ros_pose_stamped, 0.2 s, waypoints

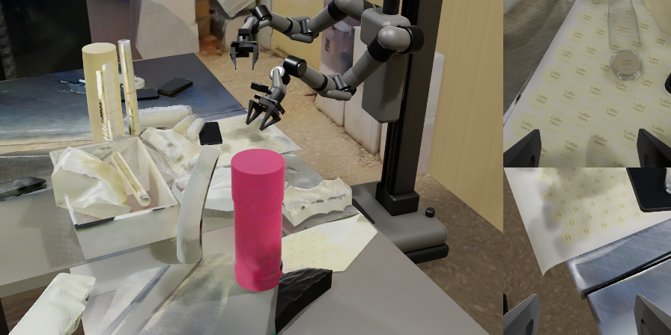R 561 -101 148, 25 77 -59, 95 -31 0, 60. L 634 247 81, 70 36 -61, 46 -89 0, 59. Base. Camera 1229 1999 972, -27 -82 -50, -95 31 0
right_pose: {position: {x: 0.5607, y: -0.1013, z: 0.1477}, orientation: {x: -0.721, y: -0.523, z: -0.368, w: 0.267}}
right_gripper: {position: 0.0600}
left_pose: {position: {x: 0.6345, y: 0.2474, z: 0.0807}, orientation: {x: -0.872, y: -0.215, z: -0.427, w: 0.102}}
left_gripper: {position: 0.0595}
base: {forward: 0.0000, left: 0.0000, turn_left: 0.000}

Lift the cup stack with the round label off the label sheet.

right_pose: {position: {x: 0.5608, y: -0.1013, z: 0.1479}, orientation: {x: -0.721, y: -0.523, z: -0.368, w: 0.267}}
right_gripper: {position: 0.0609}
left_pose: {position: {x: 0.6344, y: 0.2473, z: 0.0806}, orientation: {x: -0.872, y: -0.215, z: -0.427, w: 0.103}}
left_gripper: {position: 0.0610}
base: {forward: 0.0100, left: -0.0018, turn_left: 0.000}
